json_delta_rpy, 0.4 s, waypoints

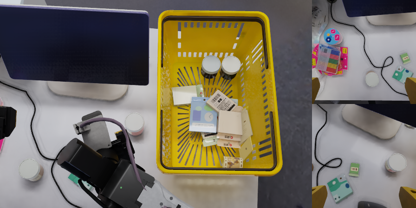R 260 113 226, 57 30 -76, 48 -88 2, 74. L 275 350 316, 46 1 -89, 0 -100 -1, 94. Camera 64 -38 1088, 33 4 -94, 12 -99 0

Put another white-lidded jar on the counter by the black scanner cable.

{"right": {"position": {"x": 78.9, "y": -124.8, "z": 73.4}, "rotation": {"roll": 4.6, "pitch": 3.5, "yaw": -19.3}, "grip": 0.66}, "left": {"position": {"x": 0.0, "y": 0.0, "z": 0.2}}}
